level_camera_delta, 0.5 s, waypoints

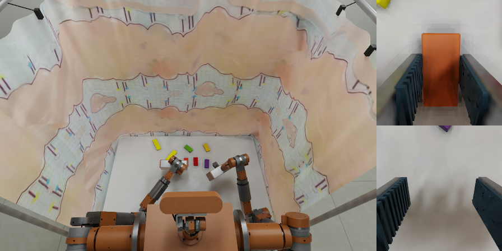R 180 1251 525, -14 97 22, 85 0 53, 51. L -65 1317 587, 2 96 27, 100 -1 -3, 28. Camera 1336, 1 82 57, 100 -1 0

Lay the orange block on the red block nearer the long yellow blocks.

R500500500500500500501 L501487502500500501472
